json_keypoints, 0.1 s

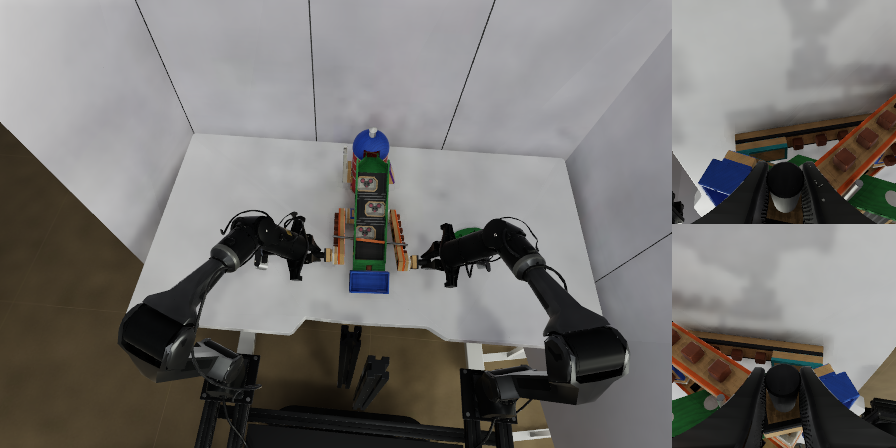R 258 -145 118, 11 50 -86, -99 -5 -15, 18. L 251 125 129, 20 -48 -85, 98 5 21, 17. Camera -149 49 993, 49 3 -87, 7 -100 1
{"right": {"points": [245.2, -205.0, 221.3, 276.8, -143.9, 121.1, 239.6, -145.7, 115.4]}, "left": {"points": [226.9, 182.5, 231.8, 269.6, 125.6, 133.3, 233.1, 123.9, 125.6]}}

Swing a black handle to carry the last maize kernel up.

{"right": {"points": [239.8, -204.8, 188.7, 253.8, -143.3, 86.1, 233.9, -144.2, 84.8]}, "left": {"points": [222.1, 180.4, 192.0, 241.4, 122.9, 88.0, 221.4, 122.2, 86.7]}}
